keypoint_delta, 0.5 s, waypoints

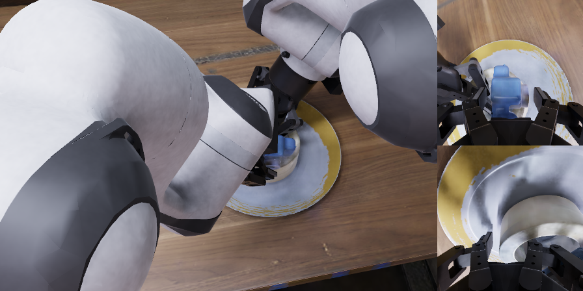R 64 834 588, -46 87 -20, 41 1 -91, 42. L 81 785 504, 51 83 23, -4 29 -96, 64. Camera 864, 0 84 55, 100 0 0

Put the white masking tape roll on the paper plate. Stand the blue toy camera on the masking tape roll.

R538425515502502501502501501 L457430479500500501499500501
